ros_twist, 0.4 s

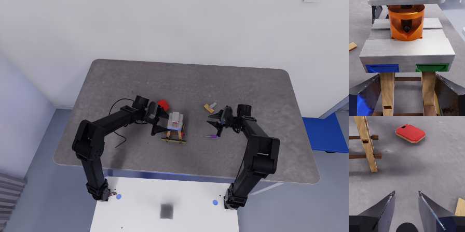R 391 -204 98, 34 81 -47, 94 -32 13, 27. L 335 5 125, -8 -92 -39, -100 9 -1, 61. Camera -108 -41 973, 50 3 -86, 5 -100 0

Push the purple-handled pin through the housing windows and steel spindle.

right_twist: {linear: {x: -0.039, y: -0.103, z: -0.067}, angular: {x: -0.40, y: 0.17, z: 0.20}}
right_gripper: {position: 0.025}
left_twist: {linear: {x: 0.000, y: 0.000, z: 0.000}, angular: {x: 0.00, y: 0.00, z: 0.00}}
left_gripper: {position: 0.021}
